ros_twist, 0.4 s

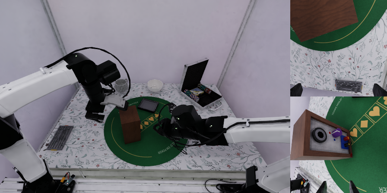R 204 -46 153, 48 65 -58, 15 -72 -68, 31. L 235 190 226, 19 1 -98, -98 7 -19, 94. Camera -167 -1 655, 76 2 -65, 2 -100 0

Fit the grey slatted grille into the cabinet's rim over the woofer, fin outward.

right_twist: {linear: {x: -0.007, y: 0.018, z: 0.007}, angular: {x: -0.15, y: -0.10, z: -0.03}}
right_gripper: {position: 0.030}
left_twist: {linear: {x: 0.005, y: 0.030, z: -0.008}, angular: {x: -0.02, y: 0.03, z: 0.16}}
left_gripper: {position: 0.095}
